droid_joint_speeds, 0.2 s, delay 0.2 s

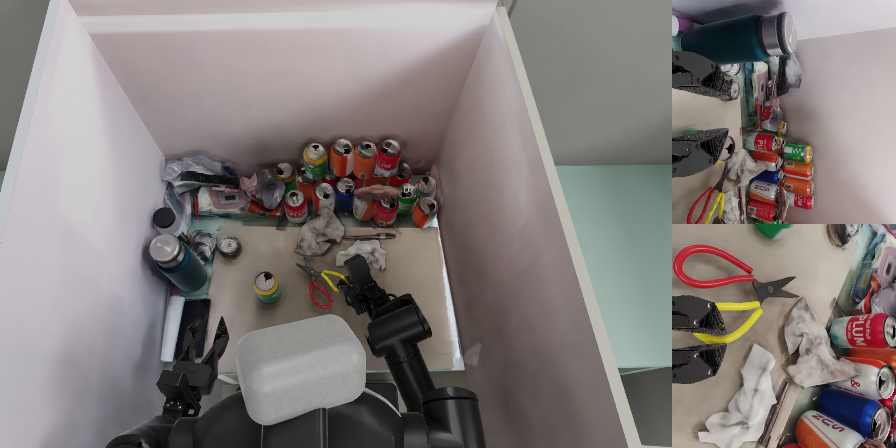R joints 4 -12 20 -130 4 77 16, 405 -92 53, 54 31 -79, 49 -87 0, 9. L joints 74 7 7 -149 9 -3 -7, 265 222 224, 95 -16 -27, -16 -99 2, 33. Camera 35 -42 1292, 40 -2 -92, -2 -100 1

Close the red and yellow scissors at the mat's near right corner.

[0.01, 0.00, 0.00, 0.00, 0.00, -0.01, 0.00, 0.98, 0.00, 0.00, 0.00, 0.00, 0.00, 0.00, 0.00, 0.65]
